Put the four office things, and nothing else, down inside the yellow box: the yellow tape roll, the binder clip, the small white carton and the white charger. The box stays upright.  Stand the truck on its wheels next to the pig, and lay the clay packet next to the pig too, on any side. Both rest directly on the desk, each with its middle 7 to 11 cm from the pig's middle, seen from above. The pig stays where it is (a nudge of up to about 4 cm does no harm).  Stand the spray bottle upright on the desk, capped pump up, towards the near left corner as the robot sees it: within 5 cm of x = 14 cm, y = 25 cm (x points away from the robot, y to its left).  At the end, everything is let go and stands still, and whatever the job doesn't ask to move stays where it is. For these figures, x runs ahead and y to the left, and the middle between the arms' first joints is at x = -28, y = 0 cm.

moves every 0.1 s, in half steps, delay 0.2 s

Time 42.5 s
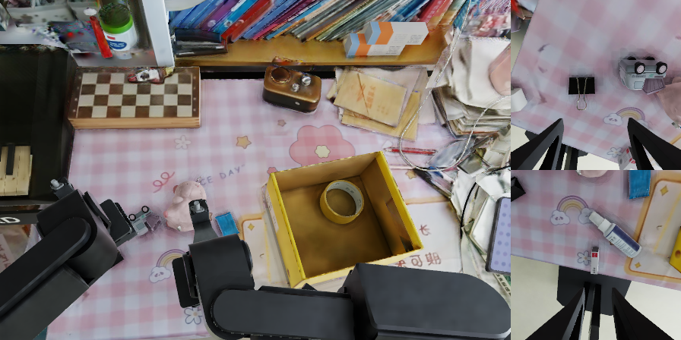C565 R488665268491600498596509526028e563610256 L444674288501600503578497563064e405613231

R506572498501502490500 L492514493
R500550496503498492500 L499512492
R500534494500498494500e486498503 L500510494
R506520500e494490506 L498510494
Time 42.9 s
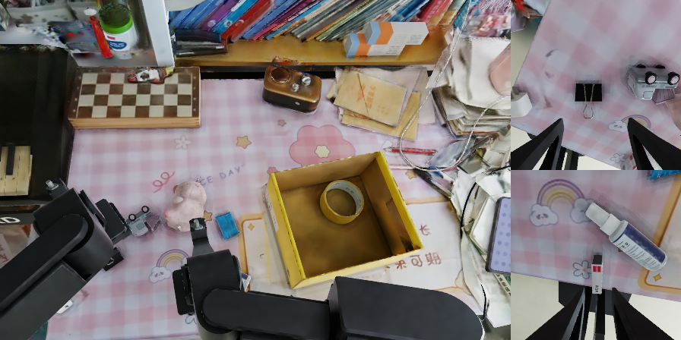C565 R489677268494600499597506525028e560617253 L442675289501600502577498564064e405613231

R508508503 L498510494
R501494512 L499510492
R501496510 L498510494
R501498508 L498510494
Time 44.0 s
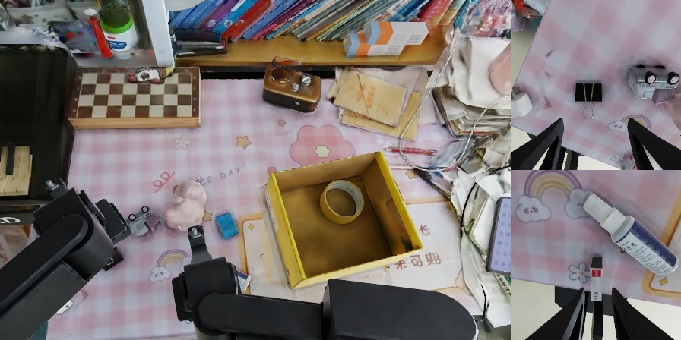C565 R489681267496600498597504525028e559617253 L442675288500600502577498564064e405613231

L499512492
L498510494
L498508494
L498508494
L500508494
L500508494
L500508494
L500508494
L500508496
L500508496
L500508496
L500506496
L500506496
L500504496
L500504496
L500504496
R500504500500500500514 L494514494
R498508500500500500514 L489524491
R500522498500502498508 L489540489
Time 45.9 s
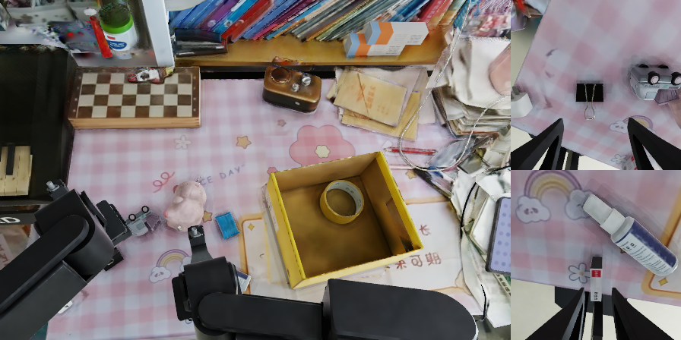C565 R489681267496600498597504525030e558617253 L442676288500600501577499563064e406614230

R500534496 L491546493
R500538494498502496500 L496548498498498500500
R503546488e487518491 L504546498
R501540490500500496500 L502536500500500500500
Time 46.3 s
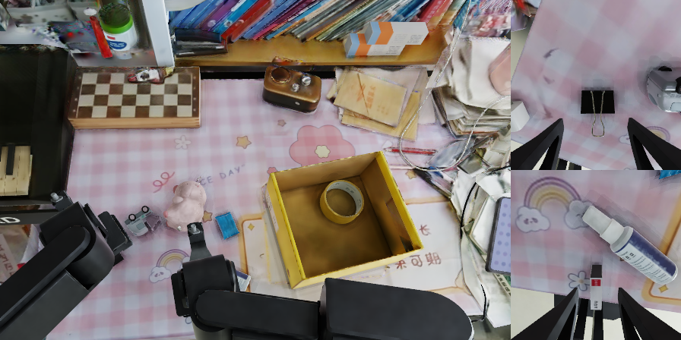C565 R489683269497600500597503524040e557617253 L441685286499600500578500562064e406618228

R505534488 L498530500
R503526488 L502514506
R503522488498500496500 L511502511502500498500
R503516488 L509496511
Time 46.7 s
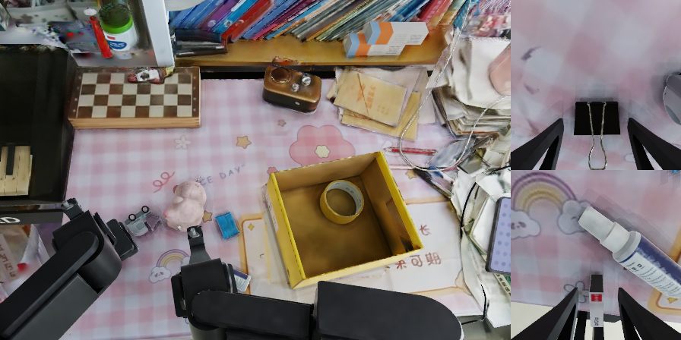C565 R488688269498600501597501523040e555619252 L442692285499600499579501561064e409622227

R501514488 L501496508
R503512490 L495496508
R505512490 L495496508
R505512488 L498496506
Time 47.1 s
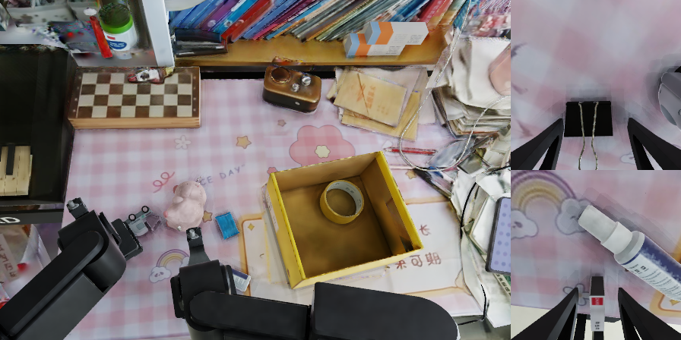C565 R488689269499600501597501523040e555620252 L444693286500600499580500561064e410623228

R503512488 L498494506
R503512488 L498494506
R503512488 L498494506
R503512488 L498494506
R503512488 L498494506
R503510490 L498496506
R502504496 L500498504
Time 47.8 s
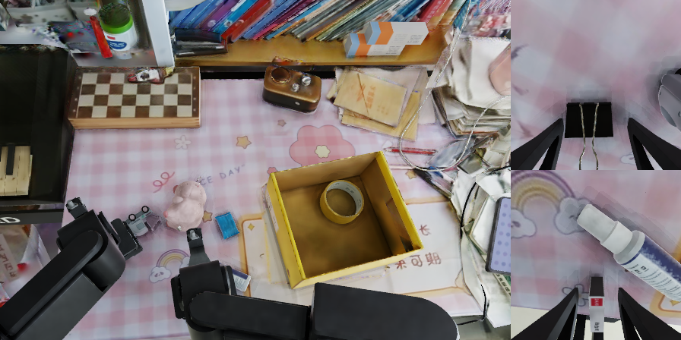C565 R488690269499600501597500523040e555620252 L443692286500600500579500561064e410623228

hold
hold
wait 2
R502500500498500500460 L500498502500500500460
R500500500498500500460 L500498502500500500460
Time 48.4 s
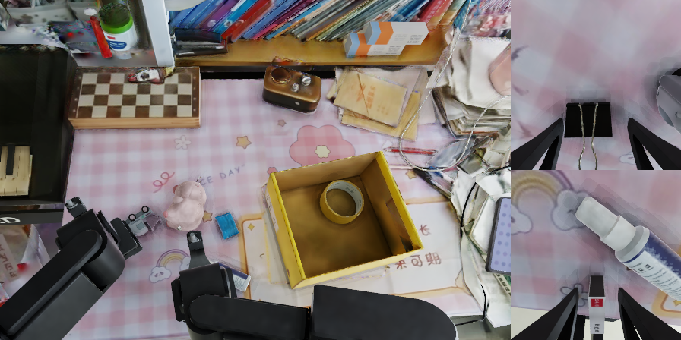C565 R488691268500600501597500523040e555620251 L443692286501600500579500561064e410623228

R502500502500502500474 L500500502500500500460
R502500502500502500486 L500500500500500500462
R502500500500500500486 L500500500500500500462
R502500500500500500486 L500498502500500500462
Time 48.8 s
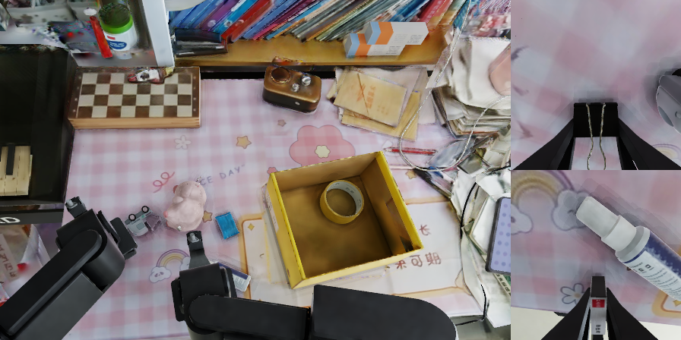C565 R488691268500600501597500524014e555620251 L443692286501600500579499561038e410623228

R502488500502500502490
R500474500504500504490
R498434500509500509490 L500490500
R496400500517496515490 L500478500
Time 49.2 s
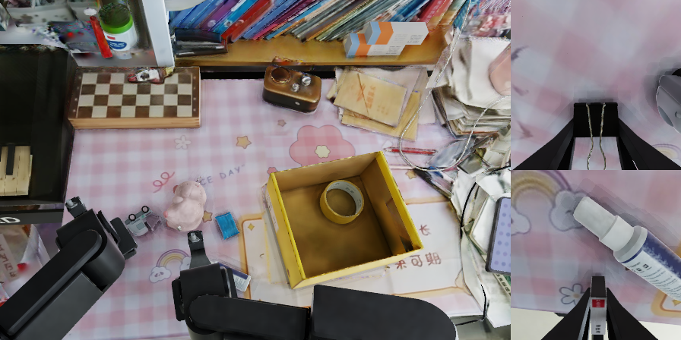C565 R489691268500600501597500523014e555620252 L443692286501600500579499561038e410623228

R509368515523494518490 L504452496
R520352522523496518490 L508424501504506500490
R548364532519494516490 L543422491506520500490
R571384540513492511490 L560442471504526502490
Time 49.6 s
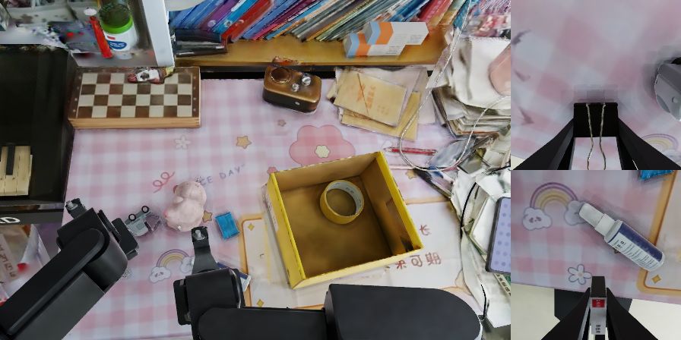C565 R491675269495599511598503521014e561614254 L446688285502600497578500562038e410622229

R604420552506496502490 L588472455504532502490
R614440559504496498490 L596486453504534502490
R618452559500498496490 L604494450504536502490
R616454559498500496490 L608492450506540502490
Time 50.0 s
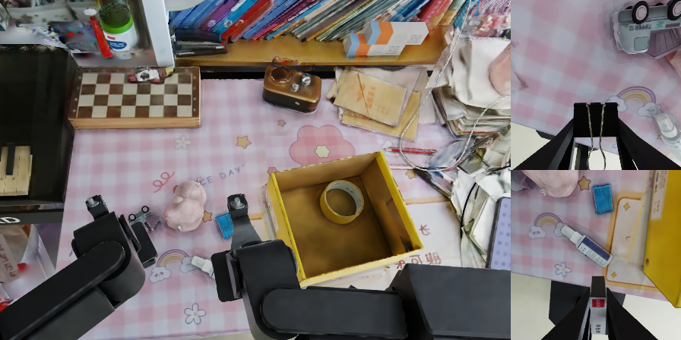C565 R506658278492598517597504526014e578601256 L457679280501600499586500550038e410617232

R619462568500504496490 L602498452506538502490
R627474574500506494490 L594504453506536504490
R621518570494510496490e558470472 L573524462506528504490
R605554562488512497490e536494481 L553540470506522504490
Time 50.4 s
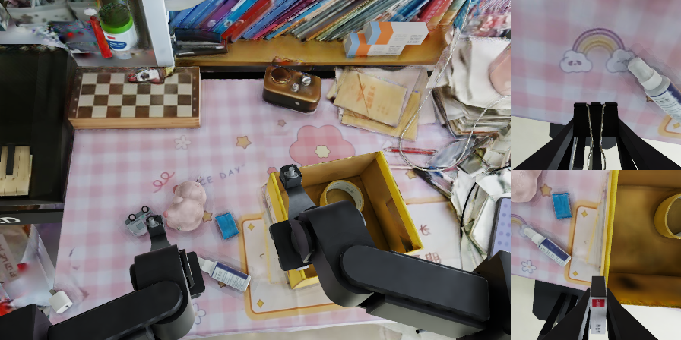C565 R527653288495599515595501532014e595593251 L477680270499600501596501529038e419618236

R569594540486512497490 L524554482498508500490
R541618519484514501490 L513566483488500497490
R518624497480510502490 L498550498490492497490
R500600502486508505490 L497526508494492498490
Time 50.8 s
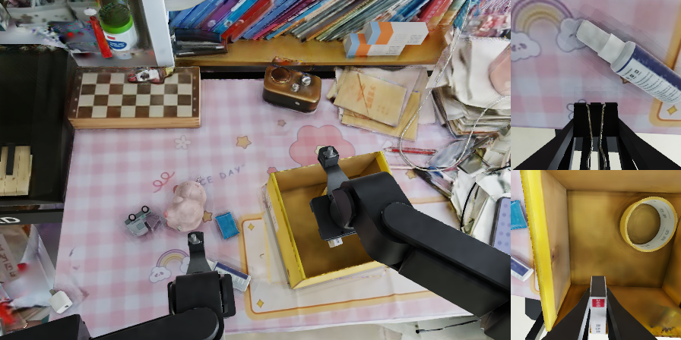C565 R543665298496600509596501528014e601593248 L487686266499600504599500516038e427623237

R495572508494502500490 L500510502
R504562504497500492490 L502506496
R504542504501498490490 L503504492
R500528502500498494490 L503504492
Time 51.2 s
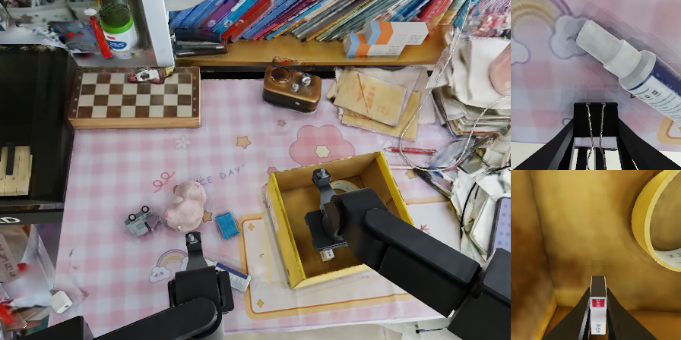C565 R544684297496600501596504526014e596603248 L487691267500600501598500519038e428626235

R498512502 L503504492
R500504504 L502504494
R498500504 L502504494
R498500504 L502504494
